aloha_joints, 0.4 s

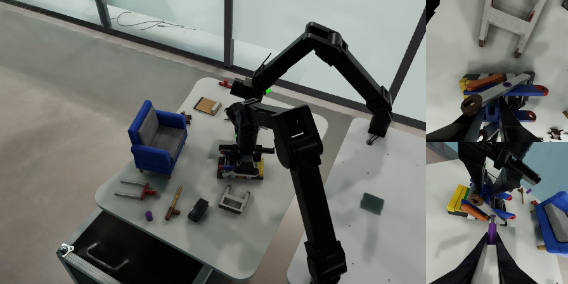R joints 11 136 84 -24 -61 -107, 398 -52 53, -9 87 -49, 82 34 45, 15. L joints -38 130 96 -56 -1 -150, 338 34 49, 0 2 -100, 92 38 0, 20. Camera 58 757 1024, 32 -58 -75, -88 -48 0
[-0.655, 2.270, 1.678, -0.984, -0.022, -2.620, 0.21, 0.198, 2.376, 1.468, -0.427, -1.057, -1.870, 0.16]

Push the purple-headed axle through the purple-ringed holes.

[-0.655, 2.270, 1.678, -0.985, -0.021, -2.620, 0.00, 0.231, 2.364, 1.443, -0.369, -1.053, -1.817, 0.00]
